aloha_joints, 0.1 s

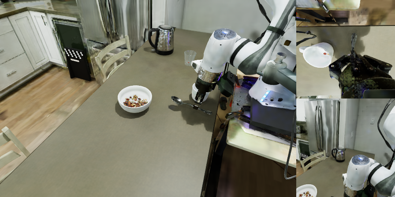R joints 25 1 20 -155 -12 160 56, 303 298 56, 9 0 -100, 0 100 0, 9. Camera 264 915 620, 31 -68 -67, -91 -41 0
[0.428, 0.011, 0.351, -2.700, -0.213, 2.788, 0.986, 0.10]

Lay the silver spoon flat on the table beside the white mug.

[0.432, 0.077, 0.345, -2.677, -0.305, 2.816, 1.078, 0.00]
